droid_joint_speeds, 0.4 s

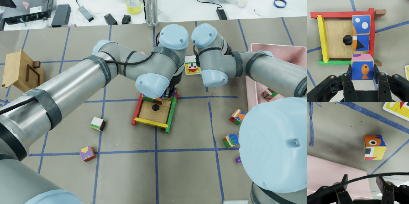R joints 94 -57 97 -144 -126 -112, 681 -344 93, 23 -57 -79, 93 37 0, 65. L joints -119 -122 -84 -64 90 -103, 531 -67 112, 0 0 -100, 96 -27 0, 45. Camera 177 -20 801, 41 3 -91, -2 -100 -4

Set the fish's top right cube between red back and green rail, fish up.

[0.00, 0.00, 0.00, 0.00, 0.00, 0.00, 0.25, 0.00, -0.03, -0.04, 0.06, 0.00, 0.00, 0.95]
